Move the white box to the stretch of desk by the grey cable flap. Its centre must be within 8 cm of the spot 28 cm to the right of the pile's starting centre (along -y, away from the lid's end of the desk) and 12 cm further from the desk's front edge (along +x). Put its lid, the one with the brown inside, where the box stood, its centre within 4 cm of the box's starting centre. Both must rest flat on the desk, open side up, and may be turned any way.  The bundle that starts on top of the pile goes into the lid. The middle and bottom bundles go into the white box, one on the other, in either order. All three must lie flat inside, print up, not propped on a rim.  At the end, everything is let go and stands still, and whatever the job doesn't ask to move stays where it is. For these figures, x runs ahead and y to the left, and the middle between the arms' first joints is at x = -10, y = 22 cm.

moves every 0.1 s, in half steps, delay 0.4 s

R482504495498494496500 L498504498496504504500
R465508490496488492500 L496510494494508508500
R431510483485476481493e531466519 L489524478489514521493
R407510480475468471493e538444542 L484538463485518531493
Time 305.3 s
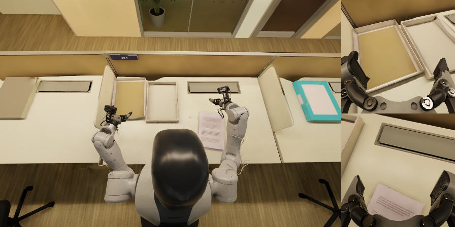C568 R596721371478559578596500527121e608731258 L429717346529528592596500470121e438743229

R411504482470466463491 L479544445484518535492
R419498488470470465495 L479546435482518535495e414460426
R430494491468472465494 L481542431480518535494e404446420
R445498491464474462500e532320577 L485542429478520535500
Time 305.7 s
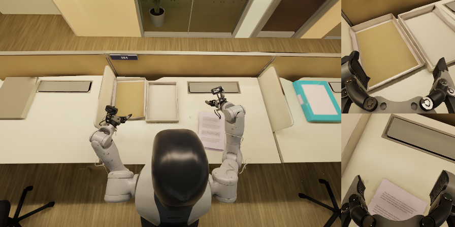C568 R585724368475567569592494539117e611727261 L428720342533536587592508462117e432741227

R449496490464476462494e494316580 L489536436477522531494
R447496490462476462500e454322578 L491530442475522527500e418426460
R441498491460474464494e414332576 L494526450475524527495e406410470
R438500491460474464500e377350568 L496526454473526527500
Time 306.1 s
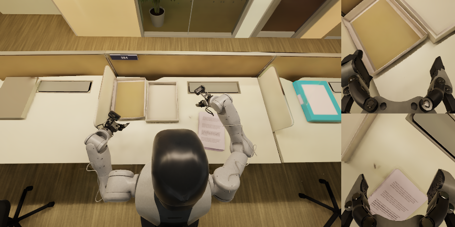C568 R568725364477585548580488559109e618708274 L425728331533553578584522450110e418735216

R431506489463474470493 L498520464473526525495
R423514482461474474495 L497516472473526523500e423398522
R415530474467474484491 L499514480473526521495e424382536
R411536474477472489494 L499514482471528521500
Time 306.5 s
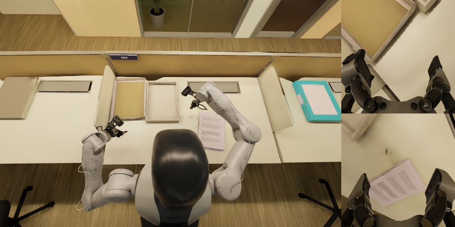C568 R554729359493599512562495578102e607673290 L424735318532574560567528431103e400719209

R404546464494472510490 L502512494471528521495
R406546466515476525493 L500510506473528521500
R422534462526478535491 L498504532475530517492e479312615
R432524465532480537494 L494504550473528517494e517276643
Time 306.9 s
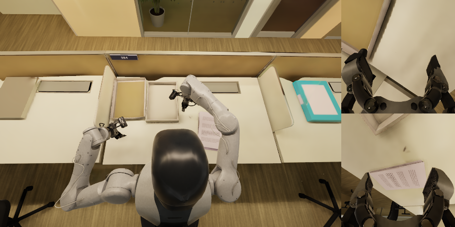C568 R537733353504599484545512588093e579657297 L424738312529588538548522415097e386699216

R428518465536478534491 L482508579483518517490
R422518466537478530494 L477514601493510512493
R412526462523474515489 L475522605500504510489
R408534460510470500492 L475528603505500512492
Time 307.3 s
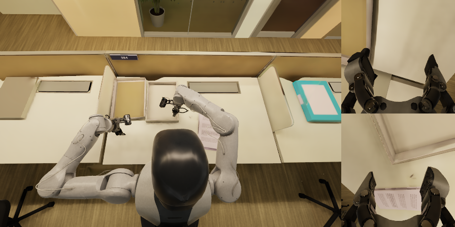C568 R517742347487599497528507596082e576653296 L425739316524596516526509404090e380671235

R420554470497476482486 L477546565495508518487
R443570475487484469490 L482558535487520527490
R465546488491492480494 L489572513485520523486
R482518493498498494500 L496578502487516517491e553514566
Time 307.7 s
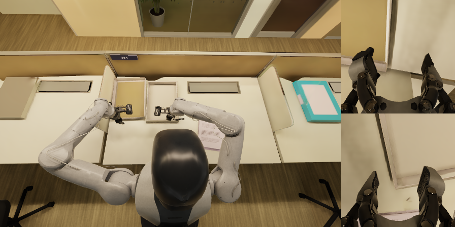C568 R502747341471595514511489599070e579651295 L421741336517598511519507402078e390649260

L498550496490508508495e536506538
Re504508502 L494516496496504506500
Re506508504 L496502502
hold
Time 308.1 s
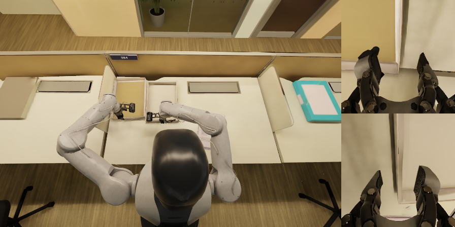C568 R492756337483598507500493600059e563658297 L418753344503600503507503400062e400651274

hold
hold
R500522500500500500493 L498524498500500500494
R498546498500498500493 L498550498500500500494
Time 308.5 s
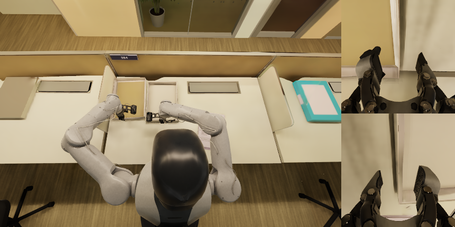C568 R492757337484598507500493600059e563659298 L417757343500600500504500400059e404652279

R500558496500498500487 L500560494498500498486
R500556496500500500490 L502556496498500498489
R500544496498500500482 L502544500500500500481e521512521
R500532496498500498486e500532504 L502532500500500500486e523504521
R500518498500500498462e504522504 L498516498498500502461
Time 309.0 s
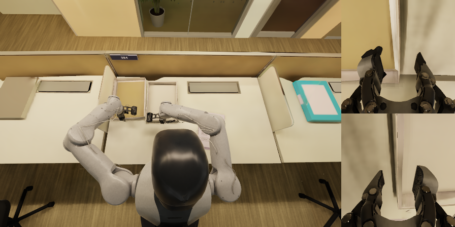C568 R492762338483598507500493600051e562662298 L417763343500600500504500400052e404654280

R498508496498500502468 L498506498498500500468
R500500498500500502483 L500500500500500500482
R500500500500500500489
R500486500500500500489 L500490500e512482503
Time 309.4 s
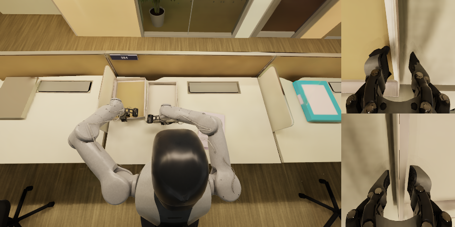C568 R492770337484598507500493600025e561668299 L417771343500600500504500400026e407657284

R500472500500500500489 L498480500e512474501
R498448502 L498462502
R498434504 L500452504
R498454504 L500468504
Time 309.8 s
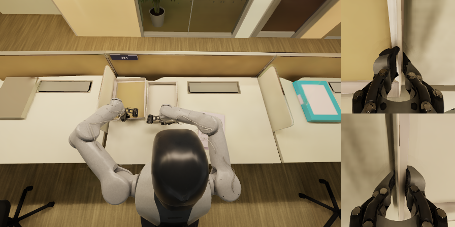C568 R492770337484598507500493600012e562668299 L417771343500600500504500400002e408657284

R498480504 L498488504
hold
hold
hold
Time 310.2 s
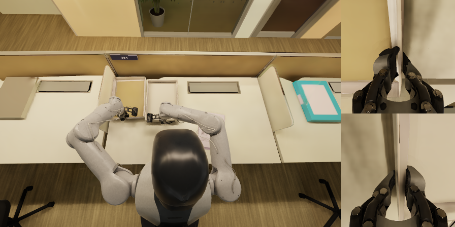C568 R492761337484598506500494600012e564664299 L417765343500600499504499400002e409652283

hold
hold
hold
hold
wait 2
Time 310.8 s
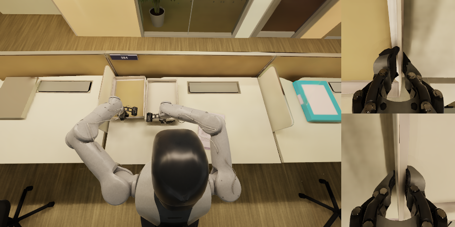C568 R492760337484598507500493600012e564662299 L417764343500600500504500400002e409651283

hold
R524500499
R546500496504498500490
R594502494510498500490 L510500500
R628502488514498499490 L522500497
R647502483518500497490e637474475 L548500496500496500499e533480516
R645500479522500497490e638486463 L566500495e543478520
R641502471520498499490 L570500493498498502499
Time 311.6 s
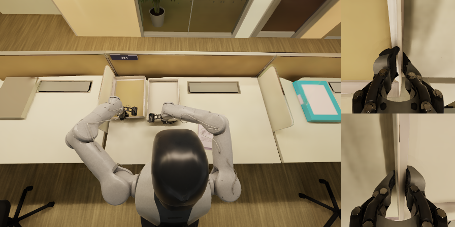C568 R498760336483598509499491600012e571660298 L417764343500600500505500400002e409651283

R641502469518498499490 L570500493498496500499
R643502469516498499490 L572500495500496500499
R641504469514496499490e628514412 L572500495500496500499
R641504469508496500490e627528396 L574500493500498500499
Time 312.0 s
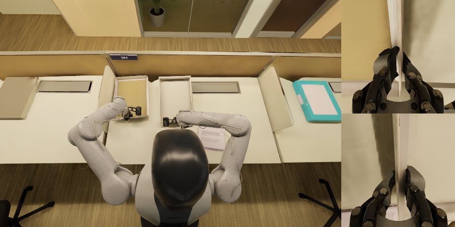C568 R525760333485596523496476597012e595655292 L427764342500600500508500400002e414648285

R641504467502498502490 L574500495500498500499
R641502473498500502490 L574500493500496500499
R639500475494500502490 L574500493500496500499
R637498479492502502490e571578360 L574502491498496500499
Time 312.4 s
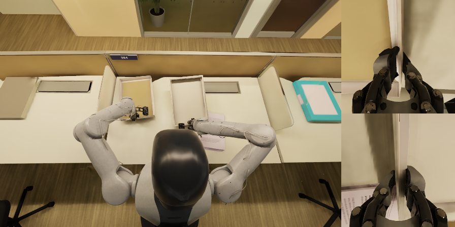C568 R554761328485593534490465593012e619654277 L440764341500600500513500401002e421646288

R637496481490504502490e556608361 L574502493e529508515
R635496482490508506490 L572502493500498500499e527510513
R588498492494510508490 L574502493500496498499
R538500504500512510490 L546502494
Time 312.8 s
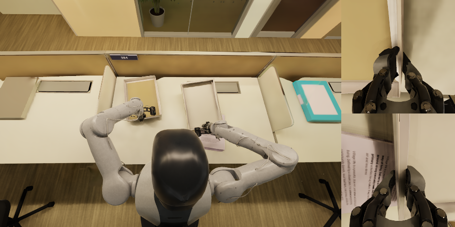C568 R582762321484594529485468594012e637662253 L455764340500600500517500402002e428645291

R526500499 L516504497
R538502490498504498490
R529506483492498498490
R573510471492504500490e501458478 L530502497500498502499
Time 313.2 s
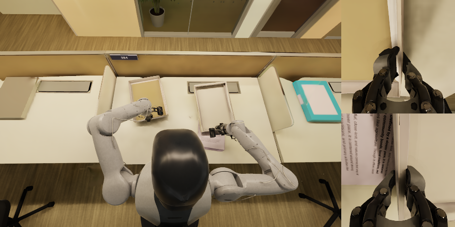C568 R605761317483596524488474596012e644682232 L468764339501600500520499402002e433646293

R565508473490502500490e502448492 L530502497
R557508475484500499490e500442508 L520500497
R599504467480504499490e497408520 L530502497500498500499
R640502457476508499490e493392522 L558502493500494500499
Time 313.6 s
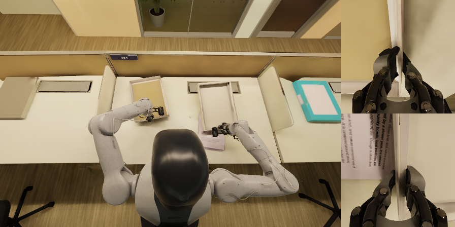C568 R609760318483595526491472596012e644681229 L470764339500600500521500402002e434647294

R682500449474512499490e489384527 L576500492500496498499
R709496442474512497490e486382537 L572502495500496498499
R723494439474510497490e484394549 L572502493500496500499
R713504440476508495490e487426559 L574506491500496500499
